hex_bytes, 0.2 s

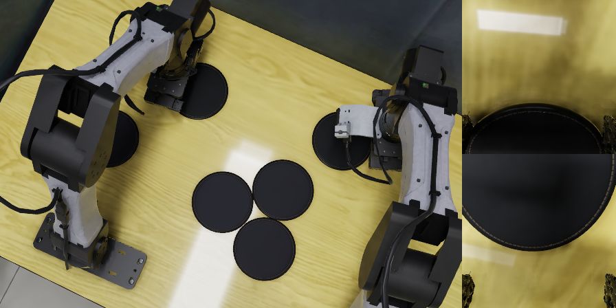R 275 1018 245, 1 100 3, 9 -3 100, 94. L -102 1045 360, 0 100 0, 31 0 95, 94. Camera 1059, 0 98 21, 100 0 0

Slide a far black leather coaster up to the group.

7FB7FF7F87FE8067EB0006E37E28007FC8049B0000
